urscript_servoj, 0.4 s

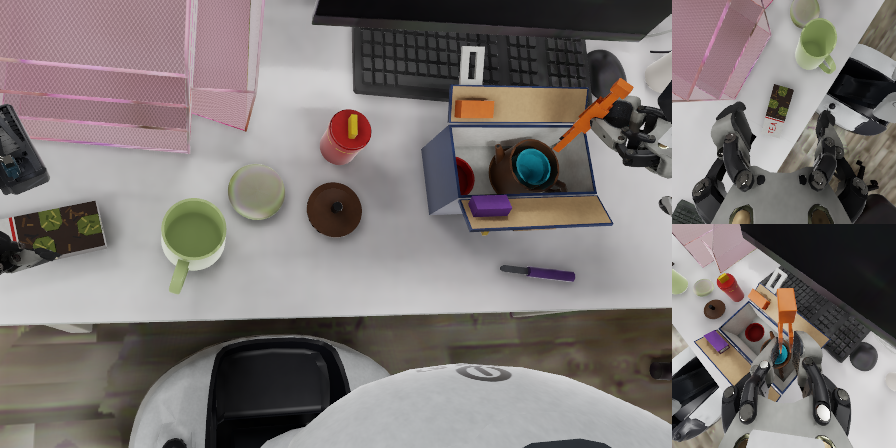R joints -100 -25 106 -105 -24 -38 38, 432 -338 213, 59 58 -56, 71 -71 0, 18. L joints 25 14 -7 -118 29 -40 -18, 299 351 193, 29 -50 -82, -87 -50 0, 88. Camera 151 189 851, 20 -24 -95, -4 -97 24
servoj([-1.7457, -0.4372, 1.8490, -1.8339, -0.4113, -0.6554, 0.6586]) # right
rq_move(216) # right
servoj([0.4371, 0.2485, -0.1217, -2.0596, 0.5143, -0.6962, -0.3146]) # left
rq_move(69) # left

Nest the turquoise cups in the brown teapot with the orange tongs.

servoj([-1.7413, -0.4230, 1.8392, -1.8412, -0.3526, -0.5943, 0.7005]) # right
rq_move(230) # right
rq_move(68) # left
